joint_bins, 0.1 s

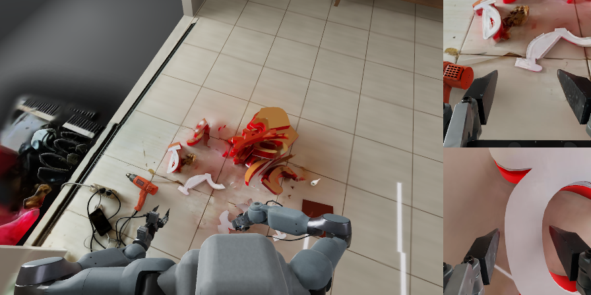R joints -28 49 -61 94 -8 -29 -41, 234 -77 55, -8 25 -96, 94 34 1, 51. L joints 79 -1 29 -115 -57 -31 -26, 304 335 242, 79 -22 -58, -28 -96 -2, 60. Camera 71 37 1482, 43 -1 -90, -1 -100 1

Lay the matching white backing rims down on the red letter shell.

128 128 128 128 128 128 128 132 128 128 128 128 128 128 128 151
